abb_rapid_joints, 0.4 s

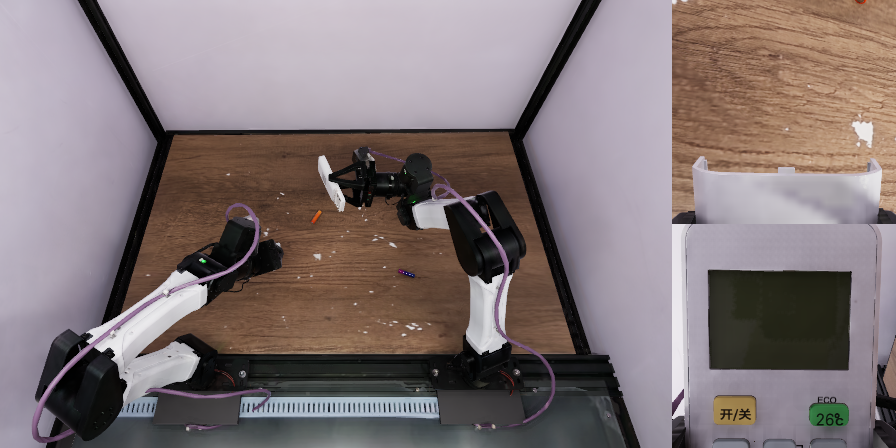R joints 21 117 63 67 -71 97, 371 7 226, -4 100 7, 9 7 -99, 54. L joints -30 60 34 -26 -1 -43, 249 163 109, 55 -29 -78, 9 -91 40, 53. Camera -177 -1 946, 52 1 -85, 0 -100 -1
T_ROB_R: MoveAbsJ [20.9,116.8,62.9,67.3,-71.4,97.2], vmax, fine, tool0;
T_ROB_R: g_MoveTo 53.6;
T_ROB_L: MoveAbsJ [-30.2,60.1,34.2,-25.5,-0.7,-42.6], vmax, fine, tool0;
T_ROB_L: g_MoveTo 52.6;

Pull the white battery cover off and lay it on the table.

T_ROB_R: g_MoveTo 12.4;
T_ROB_L: MoveAbsJ [-16.9,78.0,38.0,-38.7,-2.4,-17.3], vmax, fine, tool0;
T_ROB_L: g_MoveTo 42.0;
